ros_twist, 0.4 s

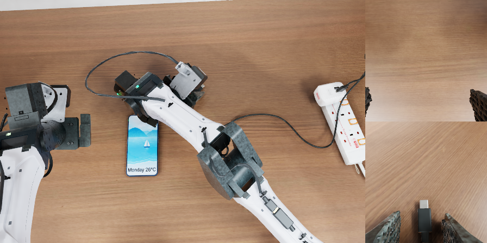R 471 -15 15, 51 -67 -54, -80 -60 0, 36. L 345 287 114, 44 -2 -90, -5 -100 0, 89. Camera 44 44 906, 35 -2 -93, -6 -100 0

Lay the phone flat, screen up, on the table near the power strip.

right_twist: {linear: {x: 0.000, y: 0.000, z: -0.001}, angular: {x: 0.00, y: 0.00, z: 0.00}}
right_gripper: {position: 0.000}
left_twist: {linear: {x: 0.000, y: 0.000, z: 0.000}, angular: {x: 0.00, y: 0.00, z: 0.00}}
left_gripper: {position: 0.089}
